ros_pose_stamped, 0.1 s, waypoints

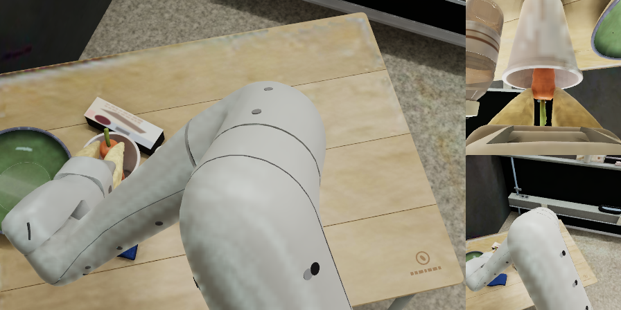R 579 269 140, 79 -1 -61, 2 100 0, 31. Camera 155 23 1071, 42 4 -91, 9 -100 0
pose: {position: {x: 0.5790, y: 0.2691, z: 0.1398}, orientation: {x: 0.008, y: 0.898, z: -0.003, w: 0.440}}
gripper: {position: 0.0309}

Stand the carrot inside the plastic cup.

pose: {position: {x: 0.5788, y: 0.2692, z: 0.1402}, orientation: {x: 0.005, y: 0.900, z: -0.003, w: 0.437}}
gripper: {position: 0.0439}
